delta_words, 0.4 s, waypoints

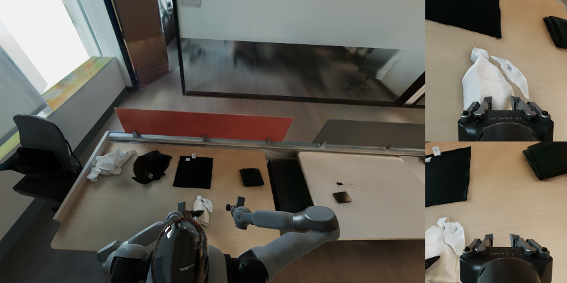R 155 1173 464, -9 85 52, 98 18 -12, 32. L -43 1248 452, 44 78 45, 89 -45 -10, 34. Camera 1328, 2 75 66, 100 -3 0

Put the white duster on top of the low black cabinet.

R left 2 near 1 tipaway 0 open 1 L left 10 up 35 near 6 tipaway 0 open 1
